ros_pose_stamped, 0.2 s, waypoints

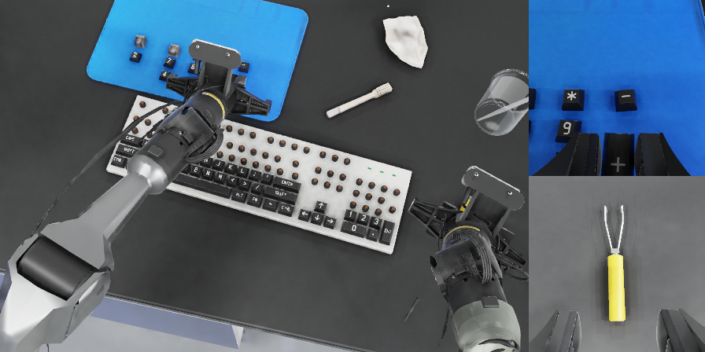R 448 -262 95, 55 -19 -81, -30 -95 1, 37. L 621 128 58, 77 -5 -64, -9 -100 -2, 16. Camera 114 -38 990, 36 8 -93, 21 -98 0
right_pose: {position: {x: 0.4479, y: -0.2617, z: 0.0955}, orientation: {x: 0.941, y: -0.145, z: 0.302, w: 0.054}}
right_gripper: {position: 0.0374}
left_pose: {position: {x: 0.6208, y: 0.1284, z: 0.0583}, orientation: {x: 0.903, y: -0.045, z: 0.426, w: 0.009}}
left_gripper: {position: 0.0156}

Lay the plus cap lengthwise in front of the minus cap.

right_pose: {position: {x: 0.4449, y: -0.2620, z: 0.1026}, orientation: {x: 0.939, y: -0.145, z: 0.306, w: 0.054}}
right_gripper: {position: 0.0383}
left_pose: {position: {x: 0.6232, y: 0.1257, z: 0.0676}, orientation: {x: 0.896, y: -0.049, z: 0.441, w: 0.015}}
left_gripper: {position: 0.0000}
